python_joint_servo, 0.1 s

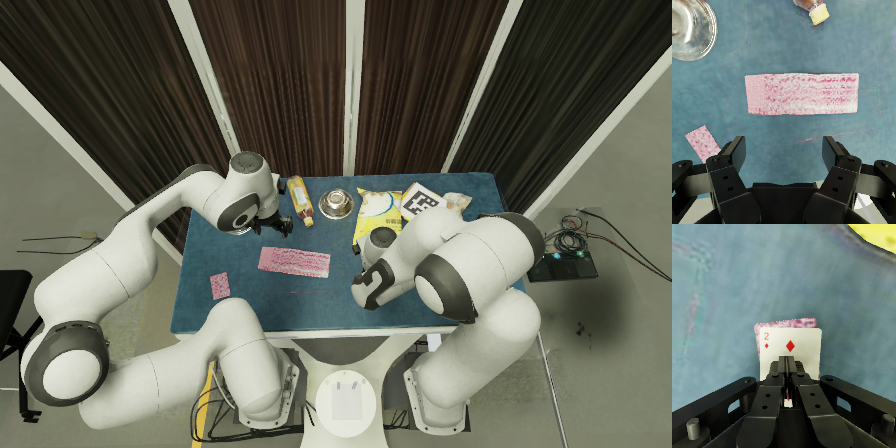R joints 35 7 -3 -165 3 173 -39, 296 -65 22, 1 1 -100, 41 -91 0, 1. L joints -61 -56 56 -154 46 107 -76, 351 245 241, 0 0 -100, -12 -99 0, 68. Camera -133 39 1189, 48 2 -88, 3 -100 0
right.servo_j([0.617, 0.126, -0.046, -2.874, 0.052, 3.015, -0.685])
right.gripper.move(0.001)
left.servo_j([-1.064, -0.980, 0.982, -2.686, 0.806, 1.872, -1.333])
left.gripper.move(0.068)

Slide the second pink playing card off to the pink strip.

right.servo_j([0.536, 0.113, -0.058, -2.923, 0.052, 2.994, -0.779])
right.gripper.move(0.000)
